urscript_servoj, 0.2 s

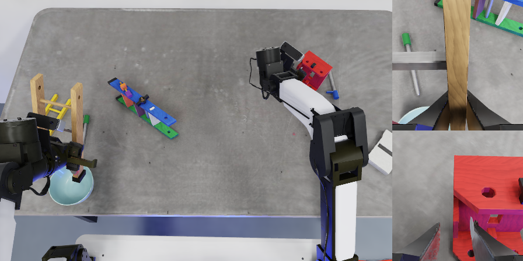R joints 15 134 100 -13 48 41, 581 -287 70, 61 -61 -51, -71 -70 0, 26. L joints 5 55 57 -57 11 16, 252 292 204, 55 -14 -82, -24 -97 0, 12. Camera 13 15 839, 41 1 -91, 2 -100 0
servoj([0.2643, 2.3361, 1.7373, -0.2203, 0.8402, 0.7183]) # right
rq_move(180) # right
servoj([0.0803, 0.9630, 0.9989, -0.9877, 0.1949, 0.2749]) # left
rq_move(221) # left

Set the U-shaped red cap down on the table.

servoj([0.2496, 2.3596, 1.7572, -0.2062, 0.8284, 0.7048]) # right
rq_move(184) # right
rq_move(255) # left
